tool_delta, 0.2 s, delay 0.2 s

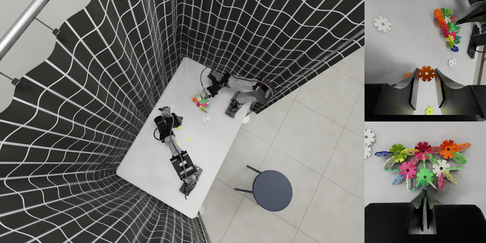R 188 1353 460, -55 74 -40, -60 -1 80, 2. L -10 1310 300, 42 49 76, 79 -62 -4, 30. Camera 1385, 1 98 21, 100 -1 0

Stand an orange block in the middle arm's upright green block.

R487485474511503492498 L488559574504460442470
